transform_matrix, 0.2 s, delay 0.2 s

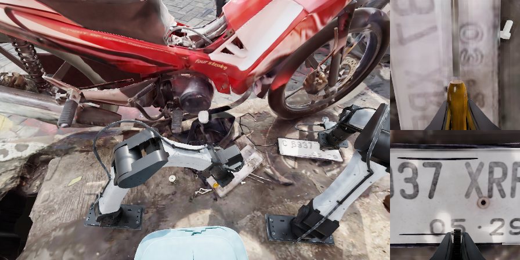R 349 -540 78, 8 -8 -99, -10 -99 7, 10. L 178 -82 75, 5 -29 -96, -77 -62 15, 16. Camera -80 -6 834, 55 7 -83, 7 -100 -4
right matrix: 0.992 -0.098 0.082 0.349 -0.091 -0.992 -0.082 -0.540 0.089 0.074 -0.993 0.078; gripper: 0.010
left matrix: 0.638 -0.768 0.052 0.178 -0.726 -0.624 -0.289 -0.082 0.254 0.146 -0.956 0.075; gripper: 0.016

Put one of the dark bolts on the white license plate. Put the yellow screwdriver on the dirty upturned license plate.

right matrix: 0.984 -0.107 0.144 0.360 -0.095 -0.992 -0.089 -0.567 0.152 0.074 -0.986 0.047; gripper: 0.000
left matrix: 0.673 -0.734 0.089 0.185 -0.675 -0.659 -0.331 -0.104 0.302 0.162 -0.939 0.062; gripper: 0.000
